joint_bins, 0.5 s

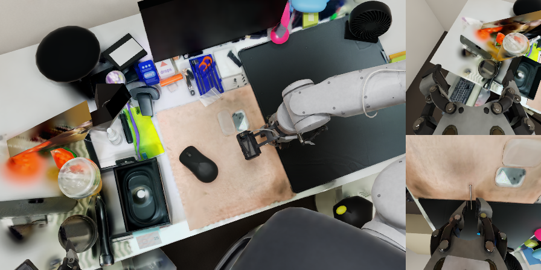R joints -31 -5 -2 -119 -37 -13 47, 254 -323 45, 9 15 -98, 87 -50 0, 17. L joints 88 -83 -93 -127 79 -6 -65, 459 248 231, 81 -10 -57, -14 -99 -2, 121. Camera 225 5 1162, 15 -19 -97, -78 -63 0

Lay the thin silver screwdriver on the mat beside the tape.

123 119 124 137 121 132 121 37 128 128 128 128 128 128 128 255
